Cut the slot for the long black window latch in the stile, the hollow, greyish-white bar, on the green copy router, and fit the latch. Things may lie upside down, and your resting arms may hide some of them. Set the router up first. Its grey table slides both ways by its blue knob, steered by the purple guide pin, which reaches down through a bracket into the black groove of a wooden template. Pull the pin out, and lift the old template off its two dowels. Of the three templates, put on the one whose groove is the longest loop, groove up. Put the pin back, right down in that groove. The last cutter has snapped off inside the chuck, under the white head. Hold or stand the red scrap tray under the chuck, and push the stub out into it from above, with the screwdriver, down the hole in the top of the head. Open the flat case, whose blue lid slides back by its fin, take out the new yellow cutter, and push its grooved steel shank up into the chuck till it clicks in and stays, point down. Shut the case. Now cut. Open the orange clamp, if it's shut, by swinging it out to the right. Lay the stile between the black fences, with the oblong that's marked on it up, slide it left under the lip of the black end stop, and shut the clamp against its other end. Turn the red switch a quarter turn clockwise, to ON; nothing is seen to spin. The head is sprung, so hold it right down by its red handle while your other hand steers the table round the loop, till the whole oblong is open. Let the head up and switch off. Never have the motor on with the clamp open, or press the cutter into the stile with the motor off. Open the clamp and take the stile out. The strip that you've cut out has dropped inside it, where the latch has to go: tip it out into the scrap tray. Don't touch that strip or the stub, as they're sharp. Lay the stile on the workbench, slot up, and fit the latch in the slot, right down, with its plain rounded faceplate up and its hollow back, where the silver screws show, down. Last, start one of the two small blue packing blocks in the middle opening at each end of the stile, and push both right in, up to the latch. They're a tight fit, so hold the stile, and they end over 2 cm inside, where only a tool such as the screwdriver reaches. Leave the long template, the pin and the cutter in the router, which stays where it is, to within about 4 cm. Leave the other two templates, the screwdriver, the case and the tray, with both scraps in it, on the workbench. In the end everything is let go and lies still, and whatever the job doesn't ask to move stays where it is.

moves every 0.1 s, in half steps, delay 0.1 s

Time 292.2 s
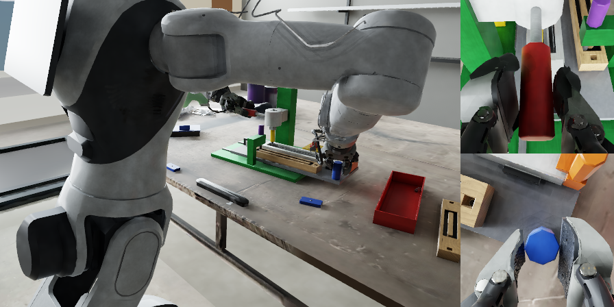C521 R579595471517580557595503467026e556509363 L528572545577530443440502420024e420503557

R514502503 L498512500
R516502508 L498512500
R516502510 L498512500
R511502505 L498512500
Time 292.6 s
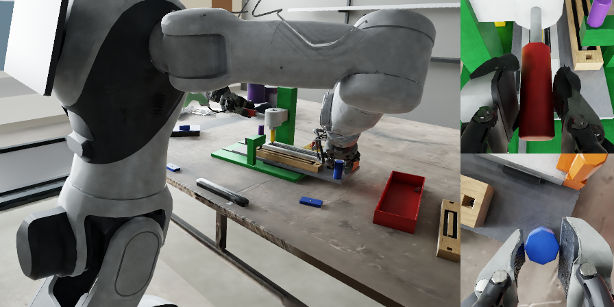C521 R581595473518580557594503467026e557509364 L528572545577530443440502420024e420503557

R506502500 L498512500
R505502497 L498512500
R505502497 L498512500
R505502497 L498512500
L498512500
L498512500
L498512500
R500502498498500500520 L498490500
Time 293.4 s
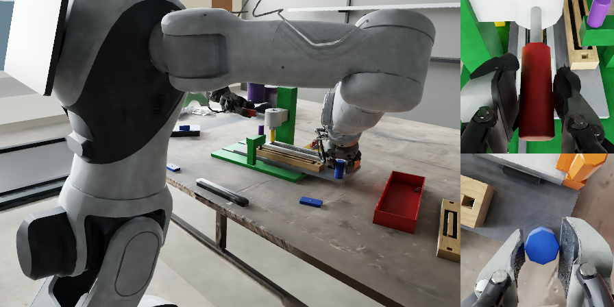C521 R582595473518580557594502467026e557509365 L528572545577530443440502420024e420502557

R500502498498500500520 L498466500
R500454502500500500514 L498450500
R500408506 L498448500
R500404556502492499500 L498448500
